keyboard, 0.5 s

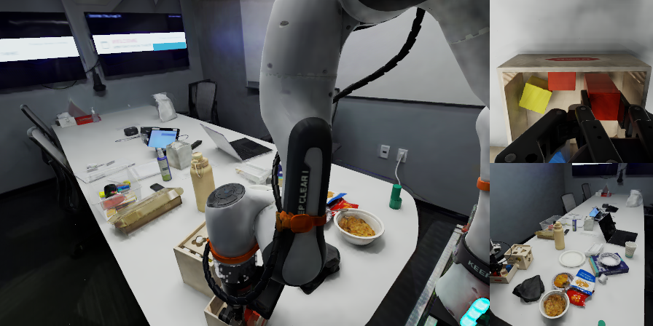R -55 563 349, 0 100 0, -51 0 -86, 29. Camera 615, -4 43 90, 100 10 0

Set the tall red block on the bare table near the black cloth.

> d11 r65 w4 e1 x29
